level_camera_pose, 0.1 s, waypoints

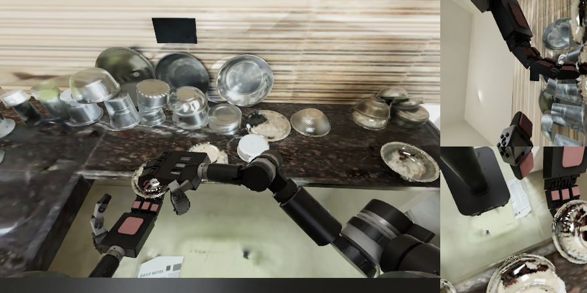R -143 623 320, -66 52 -55, -25 53 81, 116, tips -34 85 168, 65 207 224, 67 233 197, 63 254 167. L -319 595 334, -68 -13 72, -73 -1 -69, 117, tips -33 -91 164, 57 -218 211, 52 -243 185, 50 -261 153. Base. Camera 685, 0 75 66, 100 1 0
R464656330434552445475553581116t500500500i500500500m500500500r500500500 L420649334432487572427499431117t500500500i500500500m500500500r500500500 B500500500

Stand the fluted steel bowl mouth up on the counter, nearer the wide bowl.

R464656330436553445475554580116t500500501i501500500m501500500 L420648334432486572427499431117t501500500i501500500m501500500r501500500
